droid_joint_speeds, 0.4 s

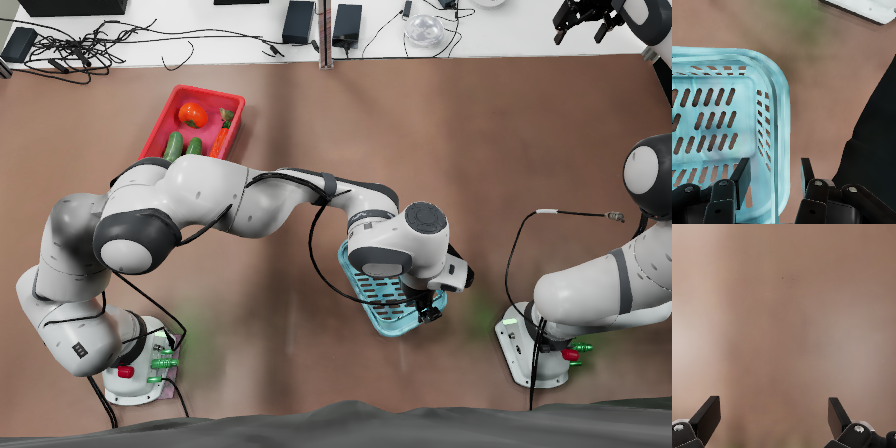R joints -2 4 -1 -86 -2 89 -7, 569 -569 465, -4 -2 -100, 3 -100 2, 88. L joints -49 37 -45 -91 14 124 -29, 21 -185 205, -24 -11 -96, -87 -41 26, 45. Camera -185 16 1182, 40 -2 -92, -4 -100 1

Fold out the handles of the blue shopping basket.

[0.00, 0.00, 0.00, 0.00, 0.00, 0.00, 0.00, 0.00, -0.26, -0.03, 0.21, 0.19, 0.29, -0.34, -0.19, 0.48]
